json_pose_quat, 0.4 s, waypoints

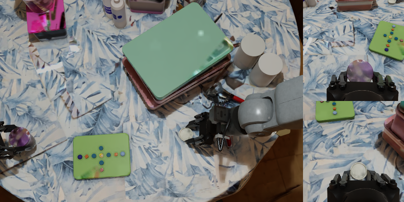R 350 -161 12, 18 44 -88, 92 -38 0, 43. L 478 294 91, 7 -57 -82, -99 -13 0, 58. Camera 153 25 1123, 29 -10 -95, -33 -94 0
{"right": {"position": [0.350, -0.161, 0.012], "rotation": [0.135, -0.806, -0.538, -0.205], "gripper": 0.043}, "left": {"position": [0.478, 0.294, 0.091], "rotation": [0.199, 0.718, -0.628, 0.226], "gripper": 0.058}}

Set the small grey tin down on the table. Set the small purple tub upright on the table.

{"right": {"gripper": 0.029}, "left": {"position": [0.478, 0.298, 0.066], "rotation": [0.198, 0.719, -0.626, 0.226], "gripper": 0.042}}
